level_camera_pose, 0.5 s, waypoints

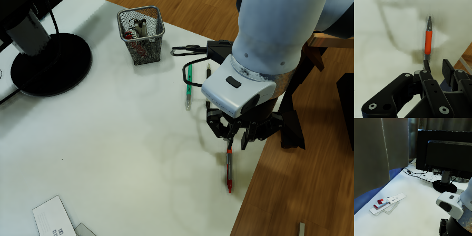R 119 486 195, 0 98 -19, 100 -1 -8, 25. Camera 544, 0 89 46, 100 0 0
R530622299500598481600499492025

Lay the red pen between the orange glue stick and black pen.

R528630297498598479600501492026
